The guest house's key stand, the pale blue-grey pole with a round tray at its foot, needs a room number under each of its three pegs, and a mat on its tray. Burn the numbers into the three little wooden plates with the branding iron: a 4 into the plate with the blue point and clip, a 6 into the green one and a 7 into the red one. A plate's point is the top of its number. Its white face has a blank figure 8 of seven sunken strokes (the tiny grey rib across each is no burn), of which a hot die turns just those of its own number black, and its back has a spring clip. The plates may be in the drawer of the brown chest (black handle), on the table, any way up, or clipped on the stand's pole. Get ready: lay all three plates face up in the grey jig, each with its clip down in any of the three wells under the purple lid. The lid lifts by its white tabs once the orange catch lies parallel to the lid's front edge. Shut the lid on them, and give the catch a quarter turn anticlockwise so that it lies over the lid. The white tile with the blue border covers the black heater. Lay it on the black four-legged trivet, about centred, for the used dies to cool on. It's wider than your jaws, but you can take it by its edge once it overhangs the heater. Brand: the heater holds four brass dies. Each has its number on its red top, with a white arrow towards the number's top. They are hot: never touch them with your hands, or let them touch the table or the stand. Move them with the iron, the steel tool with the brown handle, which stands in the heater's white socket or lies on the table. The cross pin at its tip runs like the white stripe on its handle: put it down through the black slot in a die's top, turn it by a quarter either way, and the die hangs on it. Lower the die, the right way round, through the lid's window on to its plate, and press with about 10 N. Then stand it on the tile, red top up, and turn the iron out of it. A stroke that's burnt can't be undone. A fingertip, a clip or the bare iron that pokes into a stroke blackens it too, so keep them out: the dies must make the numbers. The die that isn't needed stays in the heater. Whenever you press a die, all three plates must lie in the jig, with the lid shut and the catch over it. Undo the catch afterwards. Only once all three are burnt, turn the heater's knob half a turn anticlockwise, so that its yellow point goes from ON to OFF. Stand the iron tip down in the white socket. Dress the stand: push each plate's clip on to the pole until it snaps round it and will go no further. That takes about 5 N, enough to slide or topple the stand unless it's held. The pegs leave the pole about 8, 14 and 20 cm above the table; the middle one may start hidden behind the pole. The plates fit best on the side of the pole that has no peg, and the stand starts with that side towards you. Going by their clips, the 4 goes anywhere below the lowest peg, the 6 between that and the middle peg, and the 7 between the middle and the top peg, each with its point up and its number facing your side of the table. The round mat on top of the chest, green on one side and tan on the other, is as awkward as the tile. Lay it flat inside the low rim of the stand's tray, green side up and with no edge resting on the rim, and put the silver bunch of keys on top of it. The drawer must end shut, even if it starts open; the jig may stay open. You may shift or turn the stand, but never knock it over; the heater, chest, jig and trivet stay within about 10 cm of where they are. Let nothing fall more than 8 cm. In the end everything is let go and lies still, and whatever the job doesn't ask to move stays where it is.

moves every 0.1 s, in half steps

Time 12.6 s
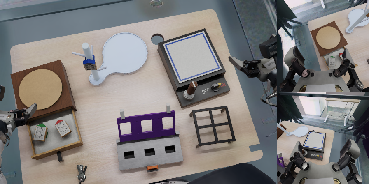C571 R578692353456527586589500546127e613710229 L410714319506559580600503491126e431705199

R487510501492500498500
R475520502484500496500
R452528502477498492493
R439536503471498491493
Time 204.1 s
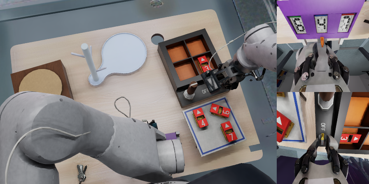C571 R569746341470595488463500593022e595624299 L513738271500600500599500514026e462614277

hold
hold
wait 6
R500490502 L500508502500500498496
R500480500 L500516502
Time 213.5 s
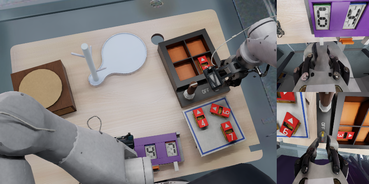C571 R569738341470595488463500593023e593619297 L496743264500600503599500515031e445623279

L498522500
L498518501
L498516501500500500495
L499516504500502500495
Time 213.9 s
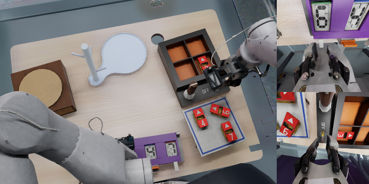C571 R569738341470595488463500593023e593619297 L496747264500600503599499514029e446626279

L498516501500500500495e512504503
L498516501
L496516501
L495516503
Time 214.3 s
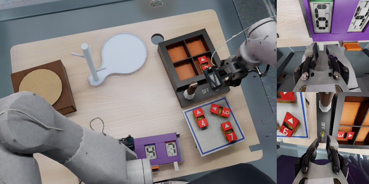C571 R569738341470595488463500593023e593619297 L496750263500600503599499514025e447627280

L498510501
L498504501500500500495
L499502504500500500495
L497502503500500500490
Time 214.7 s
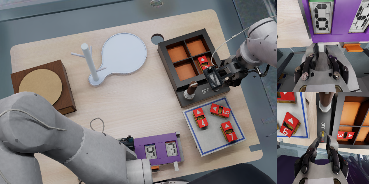C571 R569738341470595488463500593023e593619297 L496750264500600503599499514020e447628280

L497502503500500500490
L498502501500500500491
L500500502500500500494
L500500502500500500494
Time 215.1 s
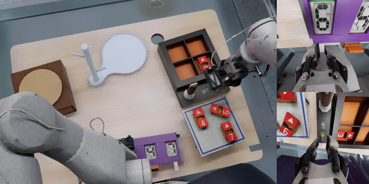C571 R569738341470595488463500593023e593619297 L496751264500600503599499514013e447628280

L500500502500500500495
L500500502500500500495
L500500502500500500505
hold
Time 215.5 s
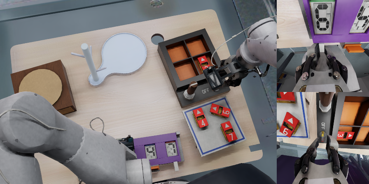C571 R569738341470595488463500593023e593619297 L496751264500600503599500514013e447627280

hold
hold
L500484502496500499500
L500468502492500498500
L499446510486500498500
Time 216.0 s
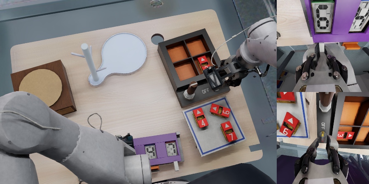C571 R569738341470595488463500593023e593619297 L496746263501600497599500514013e445624279

L499430518482500497500
L498426532482500497500
L497428543483498496500e490432473
L496436555490498498500e503434474
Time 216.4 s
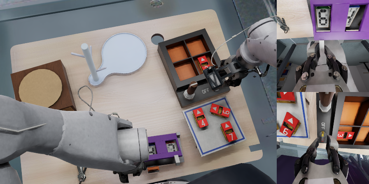C571 R569738341470595488463500593023e593619297 L495733268503598482599500514013e441612274

L491444566498500500500
L492454572
L492460579502498499500
L494478554e519474490
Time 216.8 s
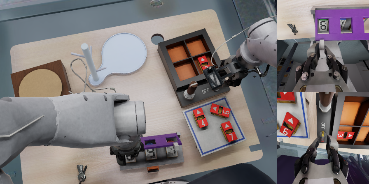C571 R569738341470595488463500593023e593619297 L493725278503598479599500513013e441606271

L493486558502496499500e526478494
L489486569
L490490562
L490498562
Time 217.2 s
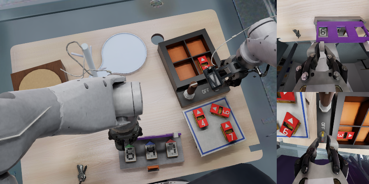C571 R569738341470595488463500593023e593619297 L492722289504598478599499514013e445604271

L489504569
L490506555
L489514551506498501500
L488520555508500502500
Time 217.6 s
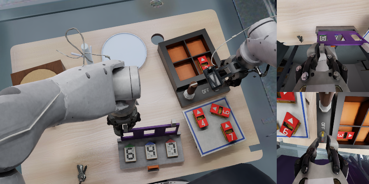C571 R569738341470595488463500593023e593619297 L491722298504598480599499514013e447606273

L491520545506498501500
L492522531503498503500
L492524531
L491524527
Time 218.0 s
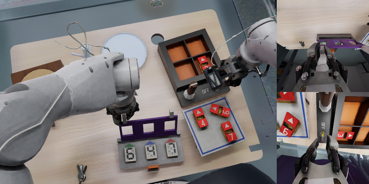C571 R569738341470595488463500593023e593619297 L490726308503599484599499514013e449610275

L493522521502500500500
L494518515
L493516511
L494516509
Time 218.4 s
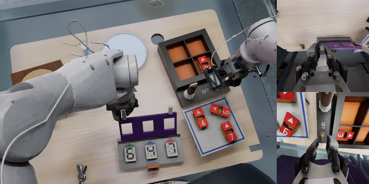C571 R569738341470595488463500593023e593619297 L490728311503599485599499514013e450612276

L494516507
L494516507501500502500
L494516507
L495514503
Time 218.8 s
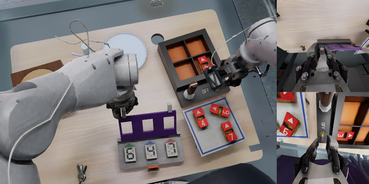C571 R569738341470595488463500593023e593619297 L489730313503599486599499514013e451614277

L496510499
L497506497
L497506497
L497506497
L497506495
L497506495
L497506495
L497506495
L497506495
L497506495
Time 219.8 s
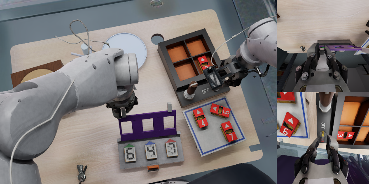C571 R569738341470595488463500593023e593619297 L489730314503599487599499514013e451615277

L497504495
L497504495
L497504495
L497504495498498500516
L497504495498498500516
